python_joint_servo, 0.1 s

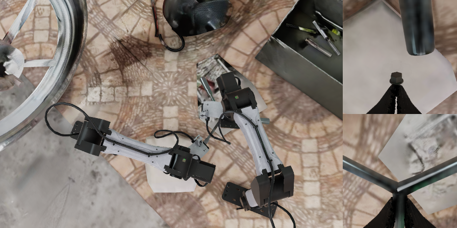R joints 39 101 86 -79 1 -68, 237 -116 141, -5 -5 -100, 96 29 -6, 12. L joints -86 102 85 -70 -3 -61, 37 -26 132, 6 -4 -100, -42 -91 1, 5. Camera 22 -2 1285, 13 6 -99, 37 -93 -1
right.servo_j([0.681, 1.762, 1.498, -1.373, 0.012, -1.187])
right.gripper.move(0.012)
left.servo_j([-1.495, 1.776, 1.478, -1.222, -0.059, -1.065])
left.gripper.move(0.005)

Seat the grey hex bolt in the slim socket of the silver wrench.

right.servo_j([0.686, 1.766, 1.469, -1.275, 0.006, -1.101])
right.gripper.move(0.000)
left.servo_j([-1.482, 1.794, 1.508, -1.257, -0.083, -1.087])
left.gripper.move(0.000)
